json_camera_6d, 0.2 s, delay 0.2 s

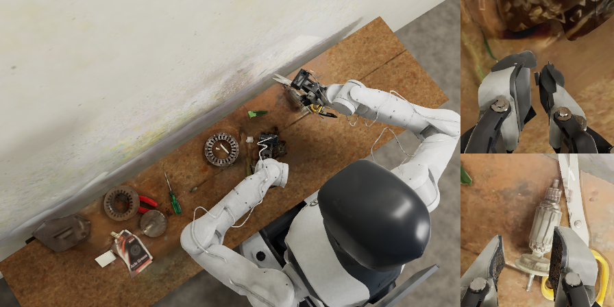R 270 -235 1372, -51 -22 83, 56 -82 13, 37. L 143 42 1412, 3 -10 99, 99 14 -2, 3. Camera 1456, 0 -16 -99
{"right": {"position": [0.270, -0.235, 1.372], "rotation": [-0.651, -0.535, -0.538, 0.563, -0.816, 0.131], "gripper": 0.037}, "left": {"position": [0.143, 0.042, 1.412], "rotation": [0.137, -0.985, -0.101, 0.990, 0.140, -0.016], "gripper": 0.003}}

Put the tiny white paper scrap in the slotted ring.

{"right": {"position": [0.270, -0.235, 1.372], "rotation": [-0.651, -0.536, -0.537, 0.564, -0.815, 0.130], "gripper": 0.038}, "left": {"position": [0.075, 0.015, 1.396], "rotation": [-0.142, -0.978, -0.155, 0.988, -0.150, 0.046], "gripper": 0.001}}
